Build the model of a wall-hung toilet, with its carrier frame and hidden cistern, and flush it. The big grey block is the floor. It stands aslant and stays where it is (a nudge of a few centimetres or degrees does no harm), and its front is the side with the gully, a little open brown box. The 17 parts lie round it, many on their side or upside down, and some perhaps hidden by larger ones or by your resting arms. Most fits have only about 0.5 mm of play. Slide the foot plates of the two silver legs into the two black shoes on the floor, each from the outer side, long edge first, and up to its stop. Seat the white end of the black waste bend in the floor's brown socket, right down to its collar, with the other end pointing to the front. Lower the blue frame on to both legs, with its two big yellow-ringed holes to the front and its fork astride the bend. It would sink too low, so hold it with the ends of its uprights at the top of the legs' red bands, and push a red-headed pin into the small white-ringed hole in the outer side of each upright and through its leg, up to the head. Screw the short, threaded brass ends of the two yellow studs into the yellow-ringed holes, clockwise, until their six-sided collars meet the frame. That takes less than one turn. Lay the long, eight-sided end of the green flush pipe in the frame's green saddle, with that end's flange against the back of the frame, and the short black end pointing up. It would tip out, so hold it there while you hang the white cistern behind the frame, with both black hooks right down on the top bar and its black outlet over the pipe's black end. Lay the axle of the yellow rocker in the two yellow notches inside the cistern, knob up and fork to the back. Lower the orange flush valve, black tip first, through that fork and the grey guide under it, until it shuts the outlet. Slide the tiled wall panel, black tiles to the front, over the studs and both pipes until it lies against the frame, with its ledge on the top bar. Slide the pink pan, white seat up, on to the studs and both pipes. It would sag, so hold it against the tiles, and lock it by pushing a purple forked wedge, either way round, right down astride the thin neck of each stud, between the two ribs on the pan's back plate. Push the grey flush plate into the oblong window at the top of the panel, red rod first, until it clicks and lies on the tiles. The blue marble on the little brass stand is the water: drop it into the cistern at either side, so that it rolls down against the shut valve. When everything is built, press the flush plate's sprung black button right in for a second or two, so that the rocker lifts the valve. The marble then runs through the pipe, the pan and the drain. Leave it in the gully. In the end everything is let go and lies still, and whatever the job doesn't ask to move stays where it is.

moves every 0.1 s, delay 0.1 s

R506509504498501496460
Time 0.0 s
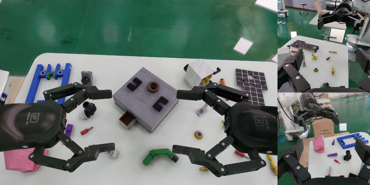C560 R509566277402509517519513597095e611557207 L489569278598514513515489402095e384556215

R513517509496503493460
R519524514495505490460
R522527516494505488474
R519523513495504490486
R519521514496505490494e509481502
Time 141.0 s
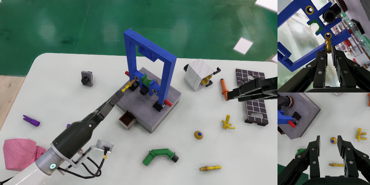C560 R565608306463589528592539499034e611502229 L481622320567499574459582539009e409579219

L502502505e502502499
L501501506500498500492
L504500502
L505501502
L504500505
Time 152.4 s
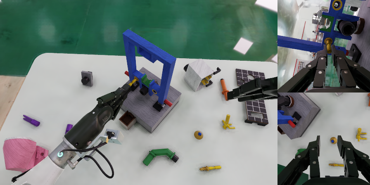C560 R565608306464589527593538500034e611502230 L487622326565497576517598489011e418586211

R496512489501487492500 L500500501500500500521
R495514487502484491500 L500501501500500500506
R494515485501482490500 L493501492
R495515485501483490500 L487500484
R493516485501482491500 L480504478
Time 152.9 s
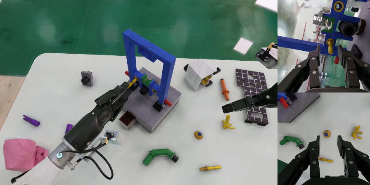C560 R562615299471593521594524524034e609501233 L486622324565496576518598489034e418586210

R494516485500482491500 L477505477
R494516485499482492500 L485504485484500484500
R493516484498481492500 L493503495470500466500
R494517484497482492500 L497503499466501461500
R493517484497481493500 L497503500466501461500
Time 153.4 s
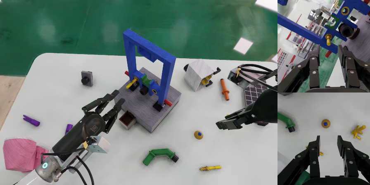C560 R559622292479597511584512553034e603500239 L480623317565497576547580463034e412585204

R494517483497481493500 L496499502467501461500
R494517482496482493500 L497500501467501461500
R493517483497481493500 L498500501467500462500
R494517483496480494500e482511517 L498499502467500461500
R494517482496481494500e482512516 L497501501467501461500
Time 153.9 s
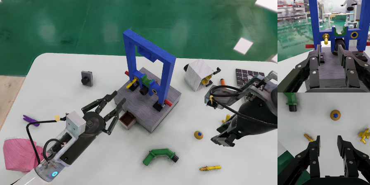C560 R555631284489599500562507578034e594502248 L481623317564498576576494436034e409583206

R494518482496482494500 L497501501467501461500
R493517482496481494500 L498498502467501461500
R493517483496480495500 L498500502467501461500
R494517483496480495500 L497500502467500461500
R494517483496481495500 L499499502467500461500
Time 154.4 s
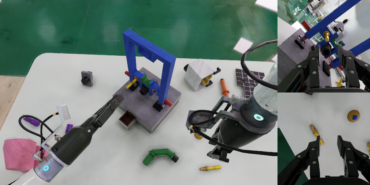C560 R552639276500600492534508594034e584507256 L481623316565498576538414466034e409582210

R493517483496480496500 L499499501467501461500
R493517482496480496500 L497500502467501461500
R494517482496481496500 L497500502467501461500
R493517482496480497500e481523508 L499499501467501461500
R496510489497488498500e492519504 L500498501467500461500e502501499
